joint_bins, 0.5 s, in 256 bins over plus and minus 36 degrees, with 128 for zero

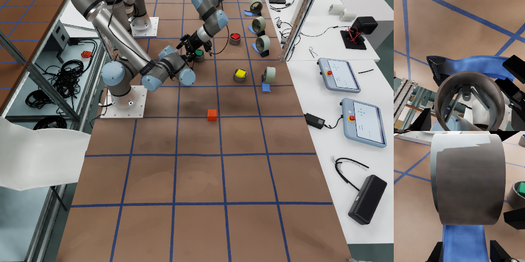R joints 60 -90 134 -92 -56 204, 323 -228 110, -20 77 -61, 94 32 10, 54. L joints -127 -131 -59 -119 63 -51, 326 -187 190, -73 -4 -68, 30 -91 -28, 88. Camera 430 -1154 989, -1 50 -86, 100 0 -1

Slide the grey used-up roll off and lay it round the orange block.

128 128 128 128 128 128 39 126 131 117 137 127 126 254
